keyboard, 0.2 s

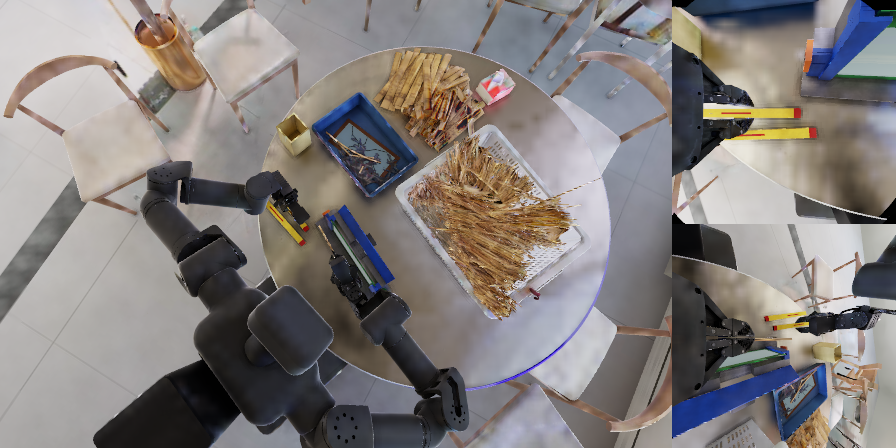R 0 1262 148, -30 73 61, 88 -3 48, 4. L -179 1391 360, 0 100 0, -79 0 -62, 24. Camera 1450, 0 98 20, 100 0 0

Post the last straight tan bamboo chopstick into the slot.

R> x4
